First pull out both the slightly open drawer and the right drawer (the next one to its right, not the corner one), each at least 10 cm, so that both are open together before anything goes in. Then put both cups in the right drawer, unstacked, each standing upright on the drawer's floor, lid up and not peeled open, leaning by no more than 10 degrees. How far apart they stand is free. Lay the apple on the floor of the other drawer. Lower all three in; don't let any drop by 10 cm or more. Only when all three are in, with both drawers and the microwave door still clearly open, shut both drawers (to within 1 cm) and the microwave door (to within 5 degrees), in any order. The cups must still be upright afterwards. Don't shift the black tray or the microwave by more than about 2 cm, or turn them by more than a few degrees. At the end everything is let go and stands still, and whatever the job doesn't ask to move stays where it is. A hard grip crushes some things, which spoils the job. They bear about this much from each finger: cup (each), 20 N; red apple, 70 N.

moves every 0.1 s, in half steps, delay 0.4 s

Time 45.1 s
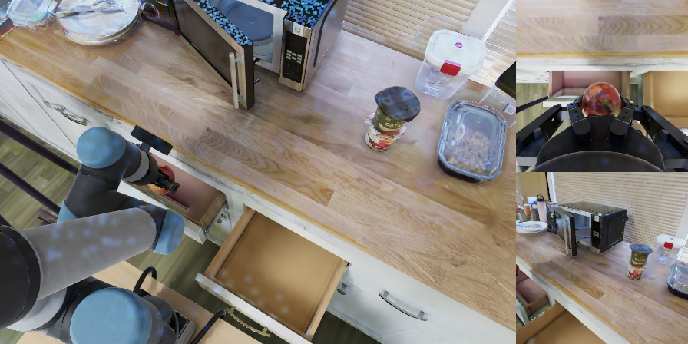C563 R436711353514596524586500449068

hold
R501502503
R505512511
R510528521
R514546532
R518562537
R519578540
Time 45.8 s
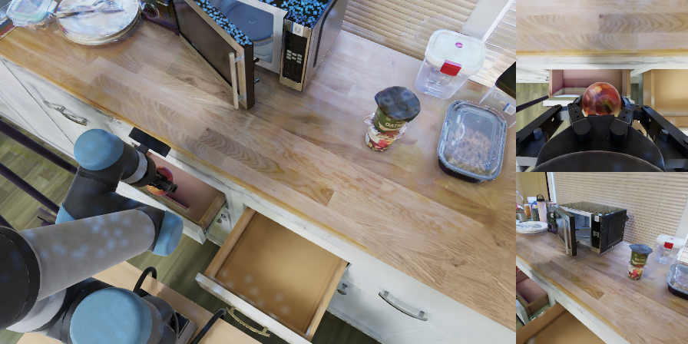C563 R436712354514596524586500449068

R518590537
R517600531
R514606522
R511608512
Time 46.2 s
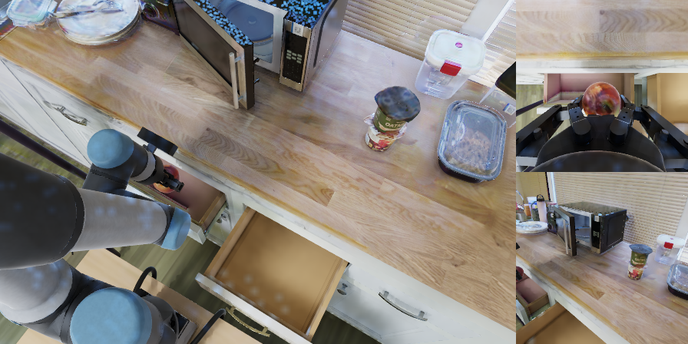C563 R439722360514596524586500449068

R507604505
R505594496
R501582491
R500562490
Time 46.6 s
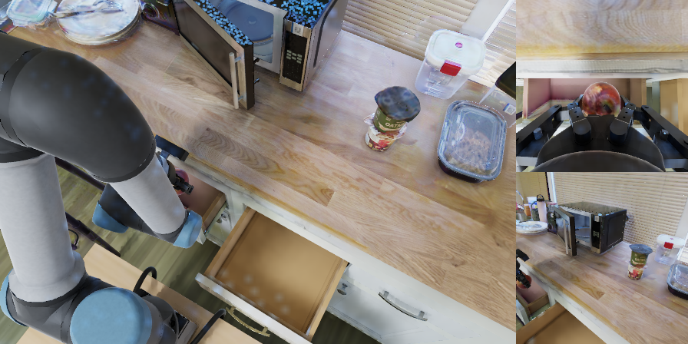C563 R441740364514596524586500449068

R500540493
R499518497
R501506498
hold
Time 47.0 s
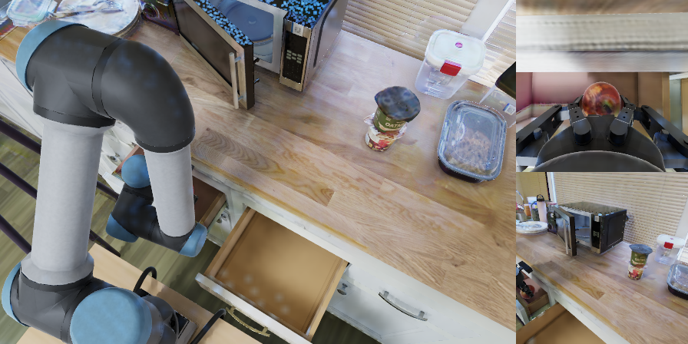C563 R441755363514596524586500449068

hold
hold
hold
R500502500
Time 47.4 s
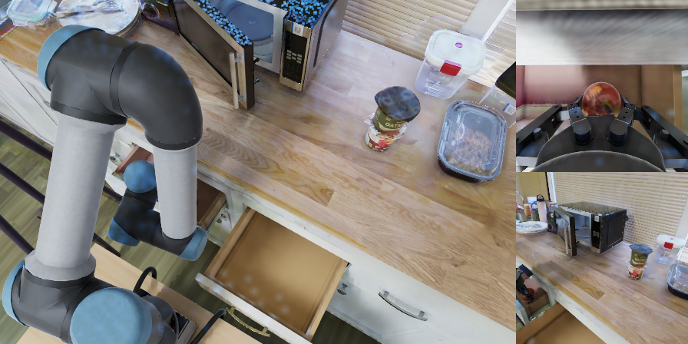C563 R441758363514596524586500449068

R500504500
R502506501
R502506501
R502506501
R499504502
R501506503
R501504503
R502506501
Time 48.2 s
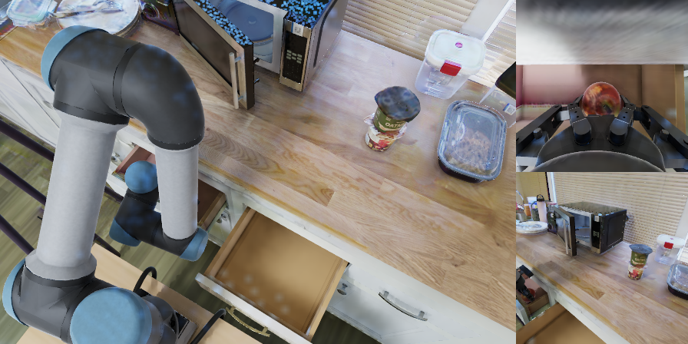C563 R442759363514596524586500449068

hold
R500502500500500500518
R500500500500500500518
R500500500500500500518
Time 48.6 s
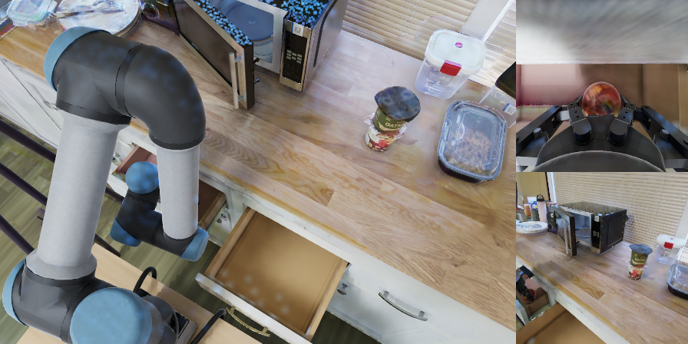C563 R442759363514596524586500449068

R500500500500500500512
hold
hold
hold
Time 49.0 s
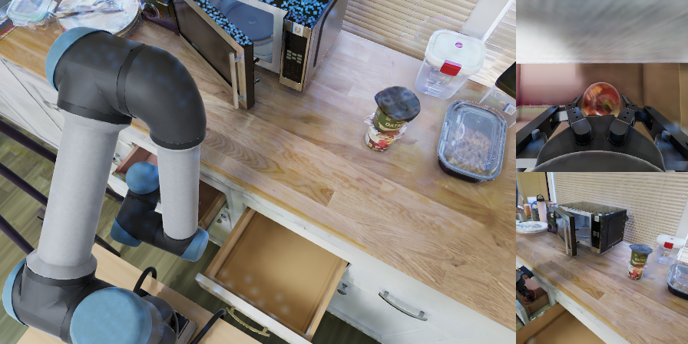C563 R442760363514596524586500449084

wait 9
R501494503
R501478506
R502456511
R501432513
R500412510
R498396503
R493388495
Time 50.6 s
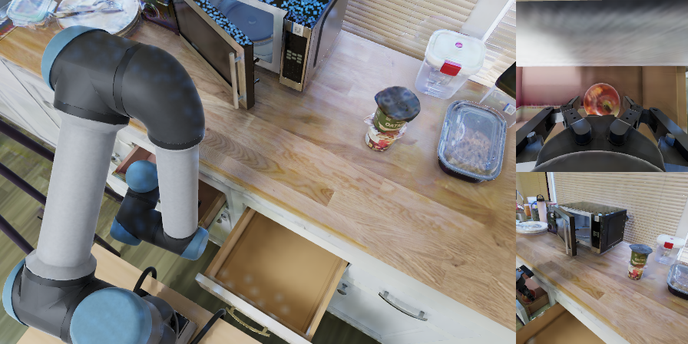C563 R442757364514596524586500449085

R489386485
R485388475
R482396466
R481408460
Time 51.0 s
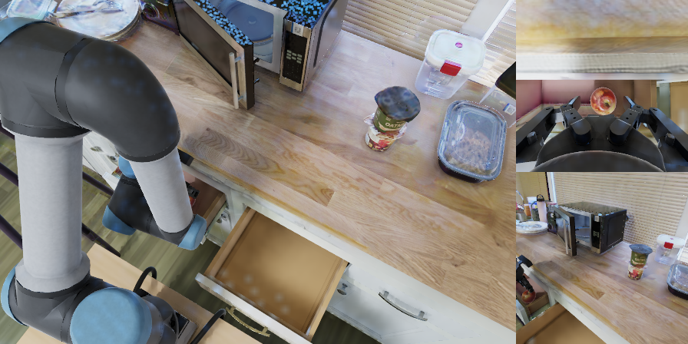C563 R442740365514596524586500449085

R481422458
R481438460
R484454467
R490474476
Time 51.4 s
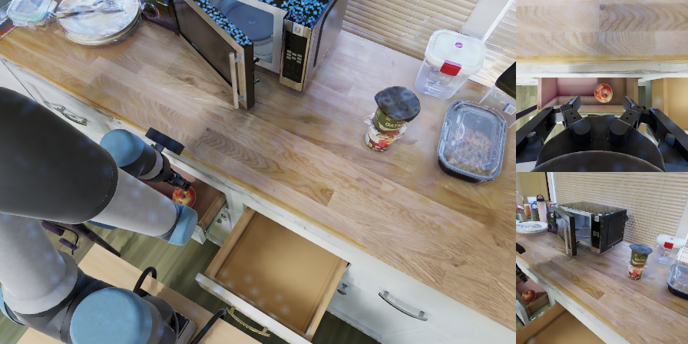C563 R439721360514596524586500449085

R495490487
R497500493
R498502496
R499502497
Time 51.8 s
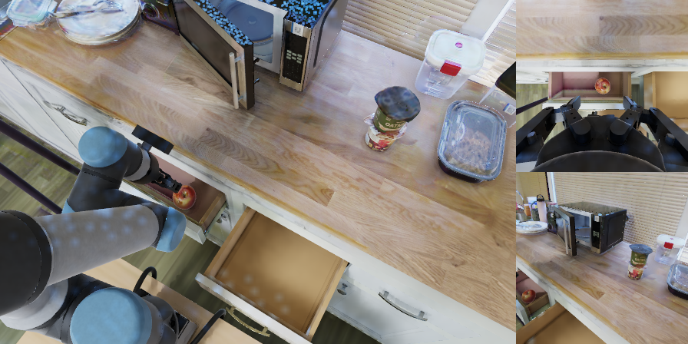C563 R437711355514596524586500449085

R499502497
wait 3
R505502503499498502500
R513502509498494506500
R523504516497490508500
R533502523498488511500
R541502528499488512500
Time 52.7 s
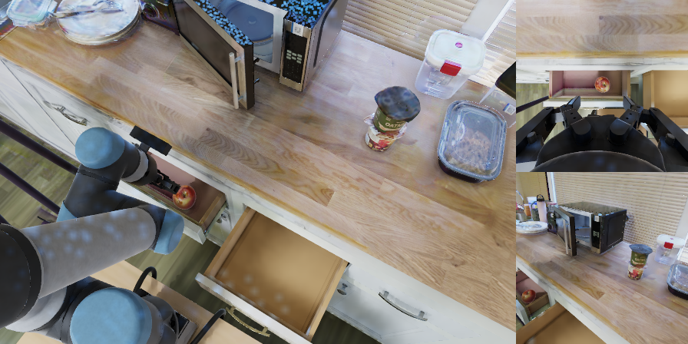C563 R436711354514596524586500449085

R551500532500486514500
R560500536504484515500
R570498539506482516500
R580494538510480517500
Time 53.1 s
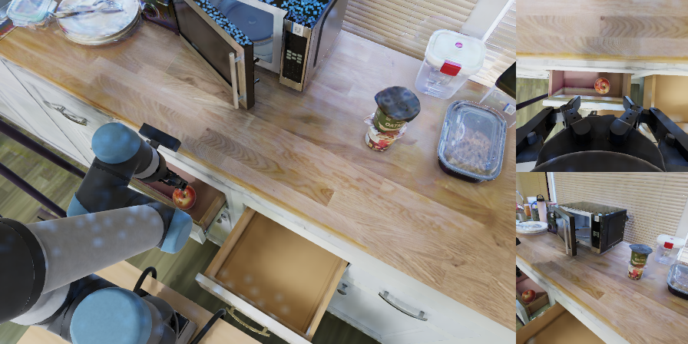C563 R441712357506597523589505455085

R592490536515480517500
R601486533520480516500
R613482530523482516500
R622476524528482512500
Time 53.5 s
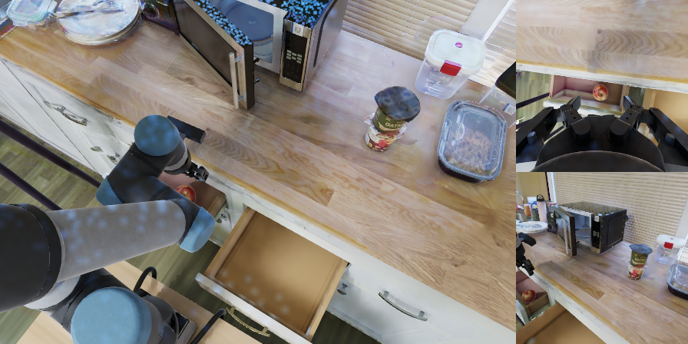C563 R453712363494596526593515465085

R634470517533486508500
R641466507537488503500
R650462497539490500500
R654458485539492496500
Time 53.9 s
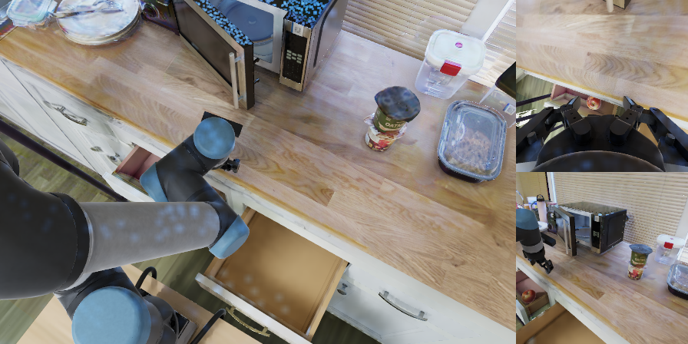C563 R471709368481591537594528480085

R658456475543494491500
R656454464541498487500
R657452453541500482500
R649452442538504480500
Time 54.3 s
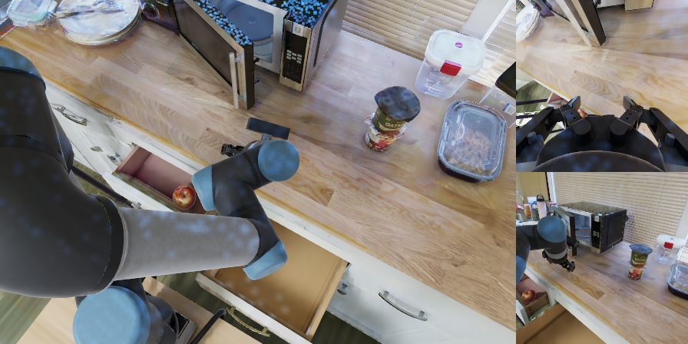C563 R497703368476580556594532494085

R642454435536506476500
R631456430531508476500
R620458428527508475500
R606462430523508477500
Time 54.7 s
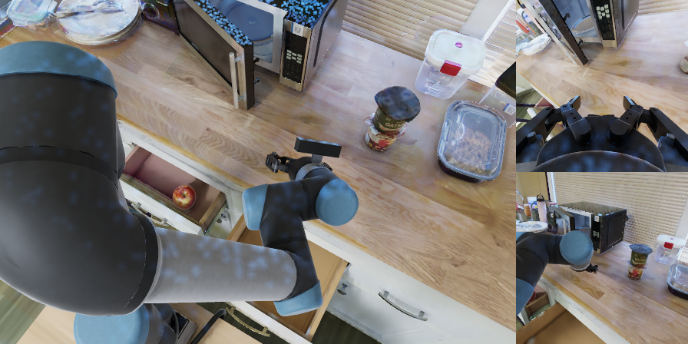C563 R524694360483565574597524501085

R590468436519508479500
R572474445517508483500
R554480457512506486500
R534486472506504492500
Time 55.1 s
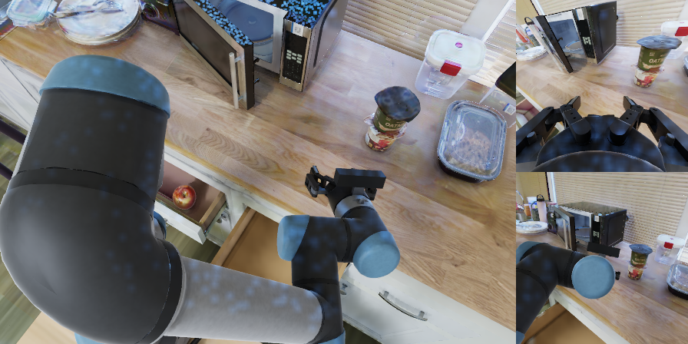C563 R545687348496552585600509500085

R518494488
R508498496
R506498499
R504498498
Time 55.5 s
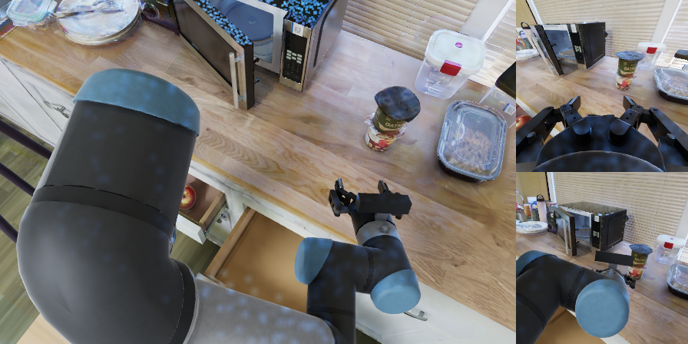C563 R555683340503545589600500496085

R504498498
R504498498
hold
hold
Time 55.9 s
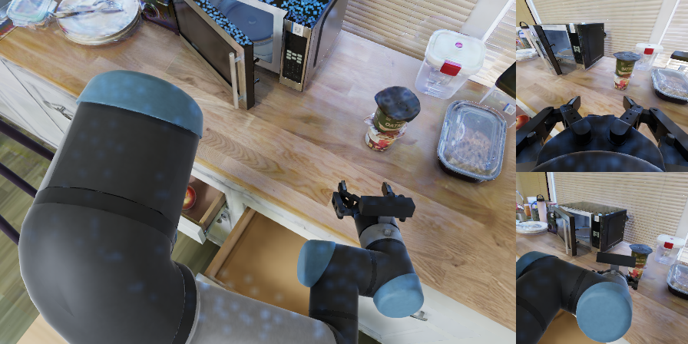C563 R556683339504546589600500496085

R509498504
R529498515500494500500
R555500533500488500500
R579504552500480500500
R592510571500478500500
R597516589500474500500
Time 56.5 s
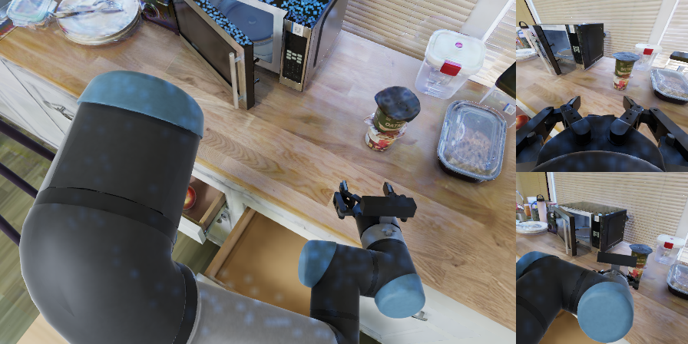C563 R558683340503546589600500496085

R592522602500472500500
R584526611500472500500
R569530611500474500500
R552530601500478500500
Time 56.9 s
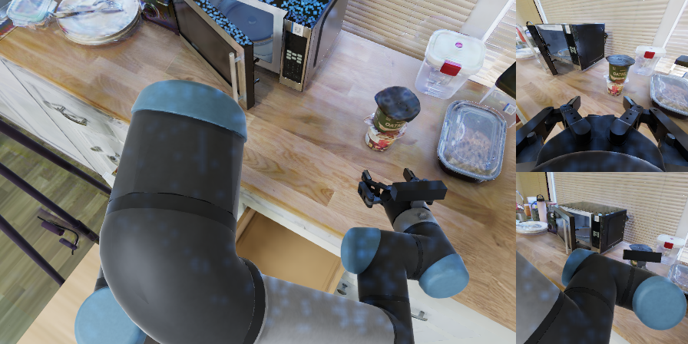C563 R574684351492545589600500509085

R534528584500482500500
R517520556500488500500
R506512526499494502500
R498506506
